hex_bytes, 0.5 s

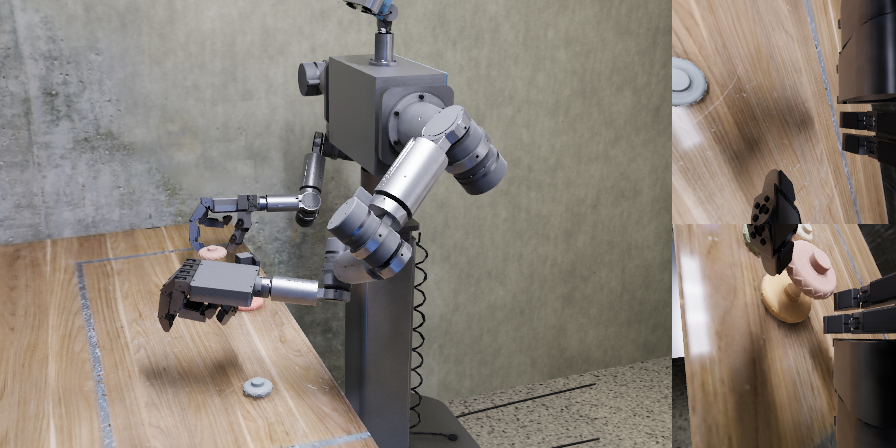R -322 804 2027, -6 90 -43, 85 -18 -49, 65, tips -105 -35 153, -142 -111 150, -112 -123 152, -51 -80 42, -35 -101 41. L -276 755 1488, -19 97 13, -79 -7 -61, 85, tips -107 39 152, -146 130 147, -123 149 148, -47 84 40, -29 104 40. Base. Head 0 60. Camera 878, 0 34 94, 100 0 0

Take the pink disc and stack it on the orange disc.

800800800800800800A01800800800800800800800800800800800800800800800E3E7A58A28A68E3A0C82C800800800800800800800800800800800800800800800800800800800800
